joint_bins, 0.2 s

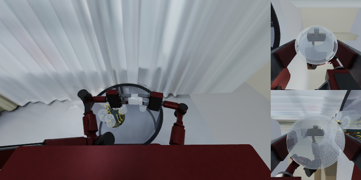R joints 114 -116 -56 -80 55 100 -2, 485 -32 335, 26 97 -1, 0 -1 -100, 78. L joints -110 -126 68 -96 -54 111 -12, 483 39 335, 0 -100 0, 1 0 100, 71. Torso joints 399. Base. Head 0 48. Camera 94 -2 858, 67 0 -74, -1 -100 -1

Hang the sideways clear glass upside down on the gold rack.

128 128 128 128 128 128 128 176 128 128 128 128 128 128 128 152 128 128 128 128 128 128
